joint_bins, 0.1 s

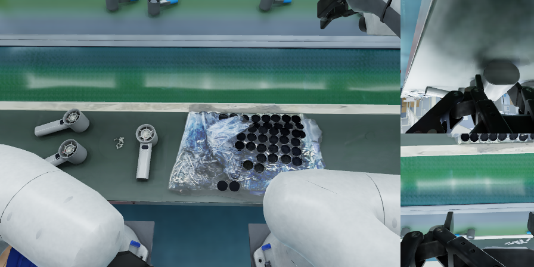R joints -4 -62 -8 -160 -2 126 -8, 347 -274 396, 47 2 -88, 2 100 3, 88. L joints -28 -78 117 -135 37 112 110, 226 459 20, 39 -75 -53, 90 44 4, 34. Camera -123 -9 717, 56 2 -83, 2 -100 -1

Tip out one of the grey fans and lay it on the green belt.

128 128 128 128 128 128 128 255 135 135 120 116 130 135 112 0
